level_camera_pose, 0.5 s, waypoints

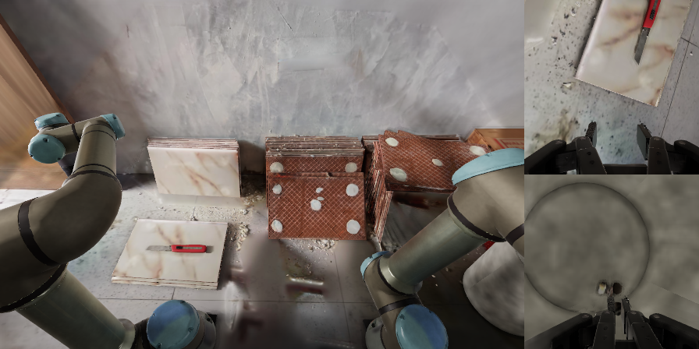R 770 828 311, -30 95 -8, -89 -31 -34, 10. L -615 712 522, 8 96 -28, 26 -29 -92, 49. Camera 930, -2 74 67, 100 3 0
R693707328470595492411469466010 L346678380508596472526471408049

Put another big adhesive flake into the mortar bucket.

R690719327470595492411469466024 L346678380508596472526471408048
